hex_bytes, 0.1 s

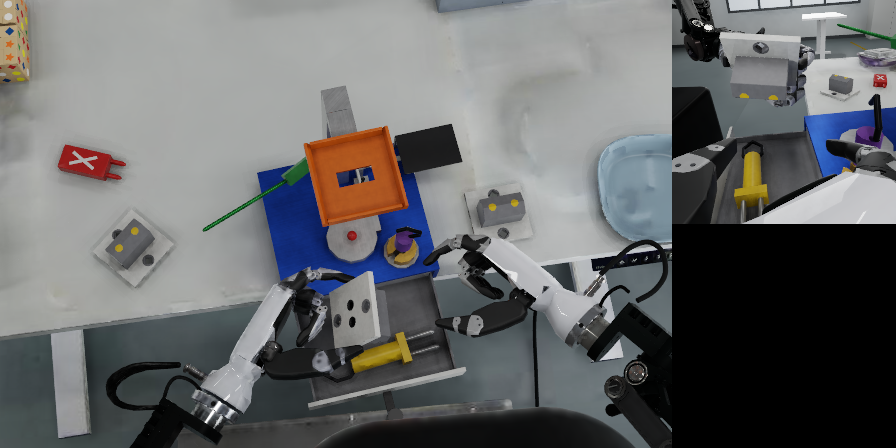R 112 1059 240, -98 11 -16, -16 7 99, 64, tips -14 103 193, -14 190 200, -26 128 150, -48 134 144, -69 139 137. L 16 1025 207, 91 -40 14, -10 12 99, 71, tips 57 111 194, 58 201 201, 60 136 146, 80 139 136, 101 145 128. Camera 1181, 0 96 29, 100 0 0

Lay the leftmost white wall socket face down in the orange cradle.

80D7E281880483481046D80080080080080080080080080080080080080080080080080080080080080070A800800800800800800800800800800800800800800800
